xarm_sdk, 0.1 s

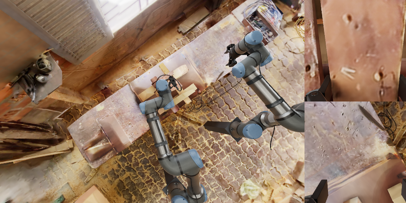R 541 -586 302, 1 1 -100, -78 63 -1, 88. L 695 -123 159, -3 -19 -98, -98 18 -1, 78. Camera 588 119 1370, 8 -8 -99, -67 -74 0
right.set_servo_cartesian([540.8, -585.7, 301.5, -179.6, 0.8, -128.7])
right.set_gripper_position(850)
left.set_servo_cartesian([694.7, -123.2, 159.3, -179.6, -11.0, -100.6])
left.set_gripper_position(753)

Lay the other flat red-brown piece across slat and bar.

right.set_servo_cartesian([540.6, -585.8, 301.6, -179.6, 0.7, -128.8])
left.set_servo_cartesian([679.2, -152.1, 150.2, -180.0, -10.9, -104.6])
left.set_gripper_position(365)
